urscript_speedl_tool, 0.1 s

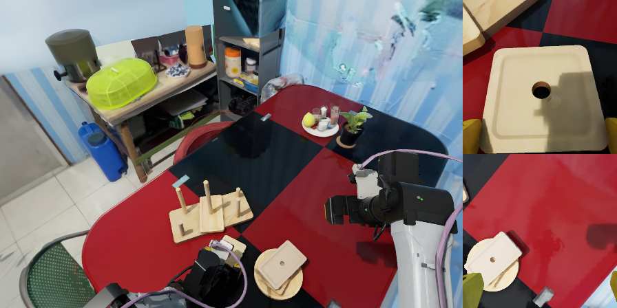R 287 552 315, -1 89 46, 100 2 -3, 94. L -49 826 308, 39 62 68, 87 0 -50, 86. Camera 852, -2 72 69, 100 3 0

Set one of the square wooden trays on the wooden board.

speedl(in_tool([0.000, 0.000, 0.000, 0.00, 0.00, 0.00]), a=5) # right
rq_move(0) # right
speedl(in_tool([-0.027, -0.001, 0.005, 0.03, -0.02, -0.03]), a=5) # left
rq_move(133) # left
